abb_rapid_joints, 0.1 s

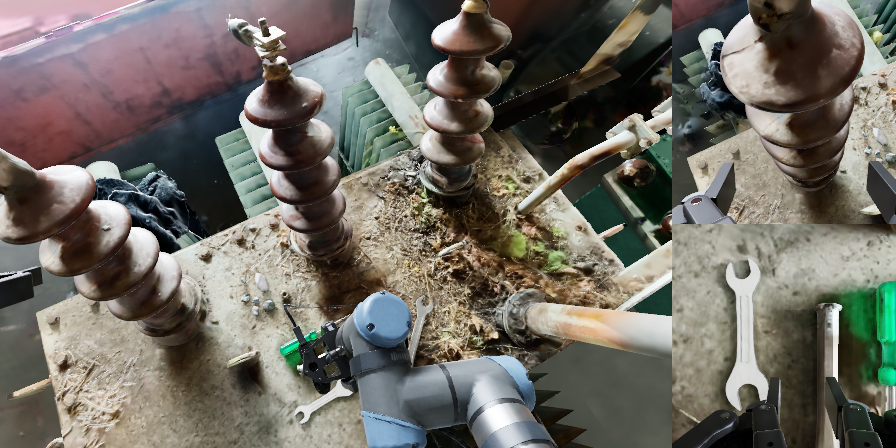R joints 95 -98 140 -123 -75 -113, 272 -53 60, -16 23 -96, 90 44 -4, 32. L joints 73 -126 111 -102 -80 -16, 374 345 433, 49 2 -87, 1 -100 -2, 87. Camera 250 -44 857, 39 -3 -92, -4 -100 2
T_ROB_R: MoveAbsJ [95.2,-98.4,140.3,-123.5,-75.4,-112.8], vmax, fine, tool0;
T_ROB_R: g_MoveTo 32.4;
T_ROB_L: MoveAbsJ [73.1,-126.1,110.8,-102.4,-80.3,-15.7], vmax, fine, tool0;
T_ROB_L: g_MoveTo 87.3;

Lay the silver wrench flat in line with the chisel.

T_ROB_R: MoveAbsJ [107.6,-100.8,144.4,-130.5,-84.4,-99.8], vmax, fine, tool0;
T_ROB_R: g_MoveTo 32.9;
T_ROB_L: g_MoveTo 87.4;
